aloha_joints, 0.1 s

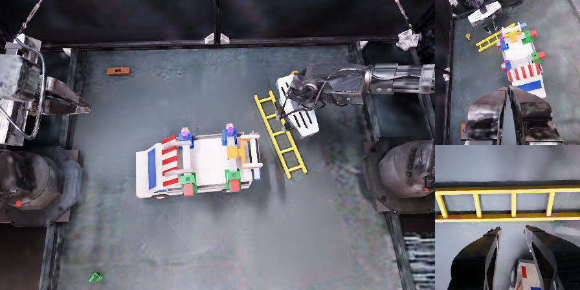R joints -25 1 30 0 56 139, 134 -158 72, 2 3 -100, -96 -29 -2, 24. L joints 20 -48 24 -12 70 33, 47 233 362, 5 -71 -70, -96 15 -22, 0. Camera -188 29 822, 34 -2 -94, -3 -100 1
[0.351, -0.841, 0.423, -0.203, 1.214, 0.572, 0.00, -0.436, 0.011, 0.529, -0.005, 0.981, 2.429, 0.35]

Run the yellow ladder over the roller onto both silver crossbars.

[0.351, -0.841, 0.423, -0.203, 1.214, 0.572, 0.00, -0.429, 0.029, 0.550, 0.002, 0.977, 2.440, 0.35]
